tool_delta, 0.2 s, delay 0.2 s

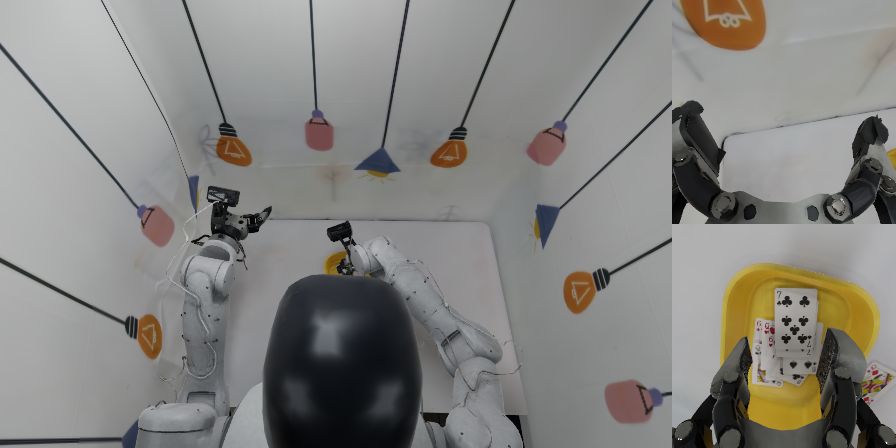R 45 1138 458, -24 93 27, 90 11 43, 64. L -230 894 537, 18 29 94, 98 1 -19, 120. Camera 1228, 1 88 47, 100 -1 0

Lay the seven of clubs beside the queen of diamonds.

R488508539498496503499
